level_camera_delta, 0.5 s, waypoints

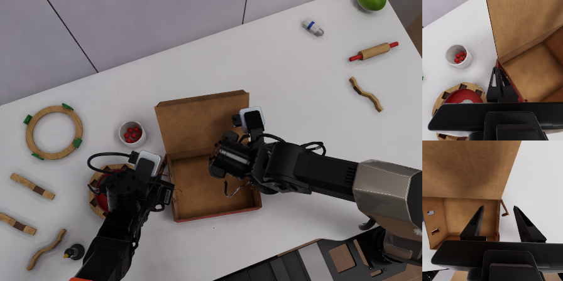R 83 753 180, -7 89 46, 98 -1 18, 62. L -110 775 149, 26 64 72, 94 1 -34, 2. Camera 843, 0 97 26, 100 0 0

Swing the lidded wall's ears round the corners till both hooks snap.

R502497502501502502501 L500500500500500500498
